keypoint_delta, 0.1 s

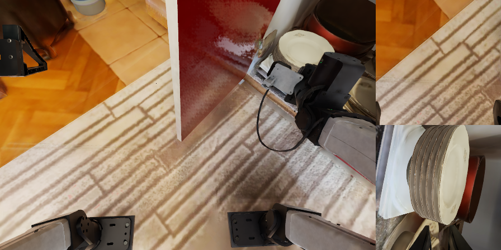R 333 393 340, 38 43 82, 17 -90 40, 18. L -290 234 216, -2 88 48, 100 -1 5, 98. Camera 619, 2 91 42, 100 -2 0

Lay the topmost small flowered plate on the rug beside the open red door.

R502499502498503499500494502
